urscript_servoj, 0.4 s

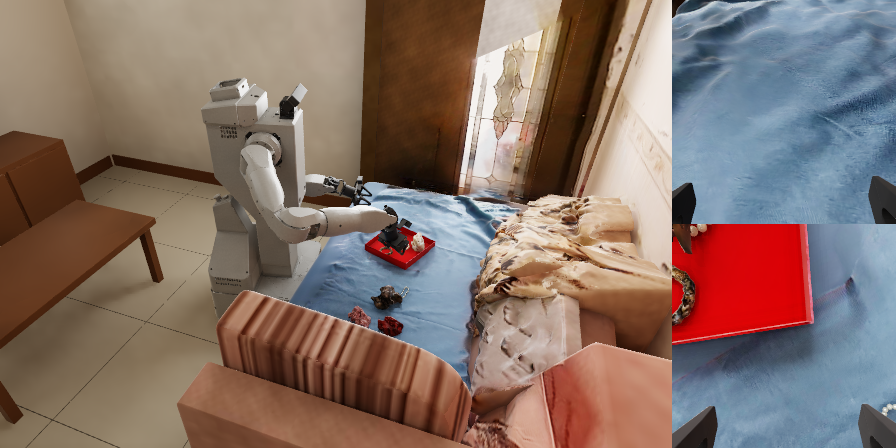R joints -80 -63 98 102 -68 -54 12, 592 -245 127, 24 25 -94, 75 -66 1, 74. L joints -31 4 2 -127 3 25 0, 445 244 73, 94 0 -34, -1 -100 -2, 89. Torso joints -625. Base. Camera 546 -1788 1302, -11 82 -56, 99 14 0
servoj([-1.3937, -1.0930, 1.7035, 1.7865, -1.1931, -0.9416, 0.2151]) # right
rq_move(45) # right
servoj([-0.5472, 0.0732, 0.0386, -2.2156, 0.0567, 0.4410, -0.0021]) # left
rq_move(2) # left
set_torso([-0.625])
set_base([0.000, 0.000, 0.0000])

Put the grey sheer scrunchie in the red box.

servoj([-1.3821, -1.1959, 1.7160, 1.7924, -1.0780, -0.9196, 0.3491]) # right
rq_move(27) # right
set_base([0.000, 0.000, 0.0001])
